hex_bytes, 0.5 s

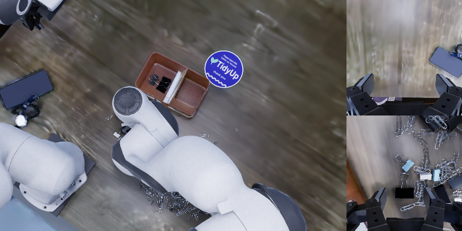R -93 1204 187, 4 100 2, -75 4 -66, 53. L -311 924 423, -3 100 0, -56 -2 -83, 85. Camera 1252, 0 99 17, 100 0 0

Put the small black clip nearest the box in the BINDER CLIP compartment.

7F87FC80080080080061B800800800800800800003
